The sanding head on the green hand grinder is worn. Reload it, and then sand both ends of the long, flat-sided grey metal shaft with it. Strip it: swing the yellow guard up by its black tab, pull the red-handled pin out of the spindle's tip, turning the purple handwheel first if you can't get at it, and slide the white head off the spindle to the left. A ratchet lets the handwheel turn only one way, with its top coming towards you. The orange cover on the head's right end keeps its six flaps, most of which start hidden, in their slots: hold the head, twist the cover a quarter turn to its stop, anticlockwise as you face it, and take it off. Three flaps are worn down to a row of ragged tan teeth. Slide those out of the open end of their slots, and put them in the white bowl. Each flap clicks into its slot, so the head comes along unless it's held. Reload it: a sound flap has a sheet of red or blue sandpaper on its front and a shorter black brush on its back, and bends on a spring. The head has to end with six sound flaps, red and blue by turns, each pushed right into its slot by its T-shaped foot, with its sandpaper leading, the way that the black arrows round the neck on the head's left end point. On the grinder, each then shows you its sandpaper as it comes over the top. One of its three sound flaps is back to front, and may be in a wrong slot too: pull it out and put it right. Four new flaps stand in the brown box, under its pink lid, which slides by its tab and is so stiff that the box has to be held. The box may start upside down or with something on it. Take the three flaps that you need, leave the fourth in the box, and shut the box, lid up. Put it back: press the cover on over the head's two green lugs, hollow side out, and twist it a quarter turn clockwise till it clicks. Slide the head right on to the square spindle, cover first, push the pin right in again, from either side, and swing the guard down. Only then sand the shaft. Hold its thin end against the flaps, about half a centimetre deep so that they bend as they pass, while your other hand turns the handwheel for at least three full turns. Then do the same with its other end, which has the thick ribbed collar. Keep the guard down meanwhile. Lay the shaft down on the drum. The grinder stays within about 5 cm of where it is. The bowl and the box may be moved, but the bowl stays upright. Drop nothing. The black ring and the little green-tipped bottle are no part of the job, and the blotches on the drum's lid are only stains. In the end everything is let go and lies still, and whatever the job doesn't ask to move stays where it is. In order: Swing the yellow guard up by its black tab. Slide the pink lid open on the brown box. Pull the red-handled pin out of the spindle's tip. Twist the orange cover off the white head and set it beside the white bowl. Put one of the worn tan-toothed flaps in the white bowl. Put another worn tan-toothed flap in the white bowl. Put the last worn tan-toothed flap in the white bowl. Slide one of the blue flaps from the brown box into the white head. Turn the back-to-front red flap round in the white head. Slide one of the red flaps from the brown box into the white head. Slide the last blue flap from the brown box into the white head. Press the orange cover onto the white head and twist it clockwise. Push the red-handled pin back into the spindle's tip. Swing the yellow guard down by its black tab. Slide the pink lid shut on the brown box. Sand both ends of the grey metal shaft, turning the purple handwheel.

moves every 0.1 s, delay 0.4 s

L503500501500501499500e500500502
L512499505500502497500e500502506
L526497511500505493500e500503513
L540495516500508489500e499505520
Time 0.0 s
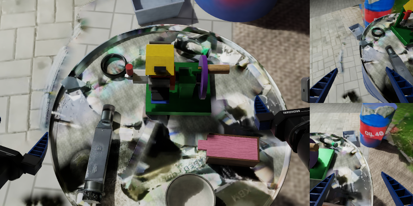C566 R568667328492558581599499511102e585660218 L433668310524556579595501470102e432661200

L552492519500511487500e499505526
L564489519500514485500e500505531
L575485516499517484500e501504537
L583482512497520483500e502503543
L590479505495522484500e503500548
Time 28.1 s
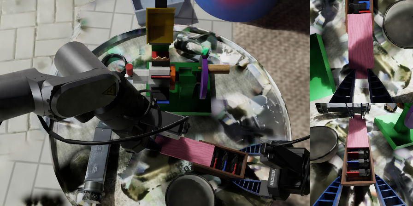C566 R545694296426564522529500596058e626620227 L503689308544589487470500405022e423605281

R500502497500501500490e500504494 L493502502
R499502497 L493501502
R498501497500502500490 L494500502499501500490
R498501497 L493501503
R500501497 L494501502
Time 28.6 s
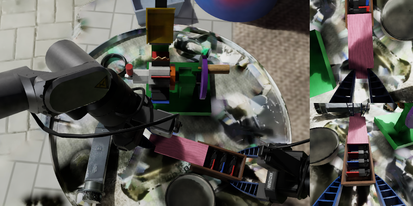C566 R544694295427564524531499595058e627619226 L500690309544588485467500406022e421605281

R500501497500501500490 L494502502500501500490
R499501497 L493502502
R499501497 L495501501
R499501498500501500490 L495501502499501500490
R498501498 L494501502
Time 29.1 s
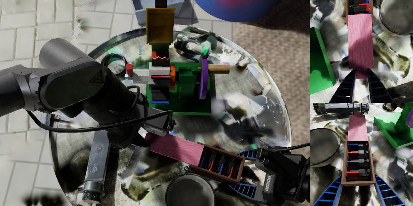C566 R543694294428564526534499594058e627619225 L498690310545588484465500406022e421606280

R499501497500501500490 L495502501500501499490
R499501497 L495501502
R499501497499501500490 L494501502
R499501498 L496501501
L497501501
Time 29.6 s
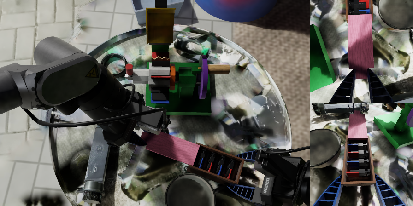C566 R543694293428564527535499594058e627619224 L496690311545588482463500407022e420606280

L498501501
L498501501
L498501501
L498501501
L498501501
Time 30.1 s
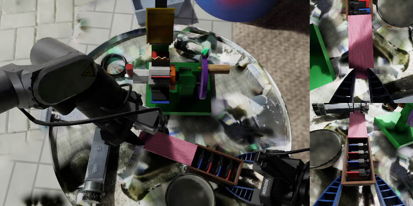C566 R542694293428564528536500593058e627619224 L494690311545587482463501407022e419607279

L498501501
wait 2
R501501499500500499517 L499501501500500500519
R501501499500500499517 L499501501500500500519
R499499500501500500512 L501500499499501500516
R497497501 L503499498
R498498500 L504498498
R498498500 L504498498
R498498501 L504498498
R498498501 L504497498
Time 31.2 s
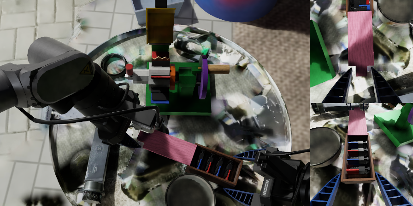C566 R543695292429565528537500593073e627618224 L493691312545588482463500407040e419607279

R498498501 L504497498
R498498501 L503498499
R498498501 L503498499
R501495499 L501493500
R505492498 L499488501
R508492497 L497486503
R509493497 L497486502
R508492497 L498485502
R508491497 L499484502500500499500
R507491496 L500484502
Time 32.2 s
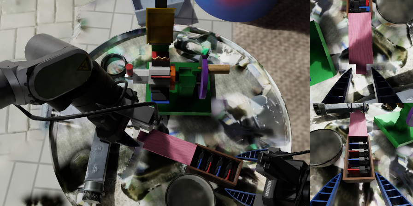C566 R544693292429564528536500593073e628617223 L492688312545587481463499407040e419606279

R508491496 L499484501
R508490497 L501484501501499499490
R508491497 L501484501501499499490
R505490498 L502484501500500498495
R503489498 L502484501
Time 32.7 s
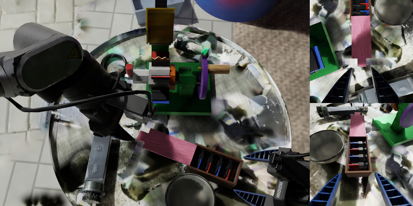C566 R548689290429564528537499593073e630611220 L490682313545587481463499407040e417602278

R501488499 L501484502500499499500
R501488499 L502483502500498498500
R501493500 L503483501
R501498500 L502484501
L502484502501499498500
